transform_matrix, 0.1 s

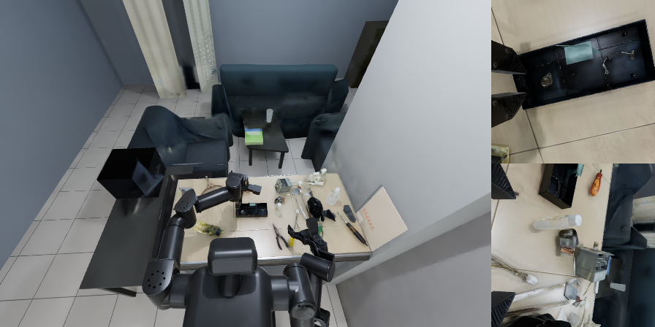R 374 -332 123, 78 23 -58, 29 -96 1, 103. L 498 5 79, -14 4 -99, -97 21 14, 24. Camera -90 -58 1208, 64 2 -77, 2 -100 -1
right matrix: 0.557 0.287 0.779 0.374 0.178 -0.958 0.225 -0.332 0.811 0.013 -0.584 0.123; gripper: 0.103
left matrix: -0.211 -0.968 -0.139 0.498 -0.977 0.209 0.036 0.005 -0.006 0.143 -0.990 0.079; gripper: 0.024

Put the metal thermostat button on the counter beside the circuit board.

left matrix: -0.142 -0.981 -0.134 0.497 -0.990 0.140 0.026 0.004 -0.007 0.136 -0.991 0.079; gripper: 0.023
